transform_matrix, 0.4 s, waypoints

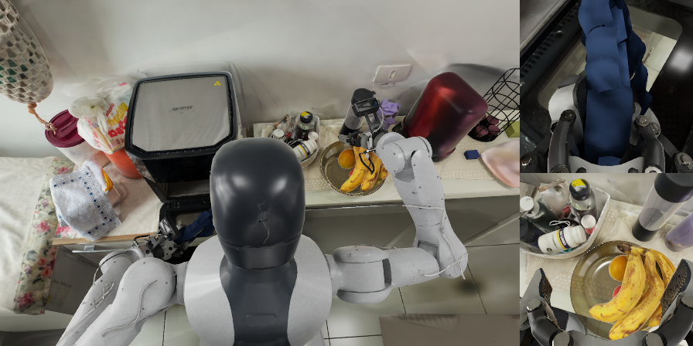R 451 -344 290, 78 20 -60, 27 -96 1, 121. L 213 229 72, 55 -71 -44, -82 -56 -12, 32. Camera -148 -6 1106, 49 -2 -87, -6 -100 -1
right matrix: 0.571 0.265 0.777 0.451 0.170 -0.964 0.204 -0.344 0.803 0.015 -0.596 0.290; gripper: 0.121
left matrix: 0.160 -0.817 0.554 0.213 -0.427 -0.564 -0.707 0.229 0.890 -0.124 -0.439 0.072; gripper: 0.032

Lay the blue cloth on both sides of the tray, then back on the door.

left matrix: 0.171 -0.823 0.542 0.212 -0.452 -0.554 -0.699 0.227 0.875 -0.126 -0.467 0.070; gripper: 0.000
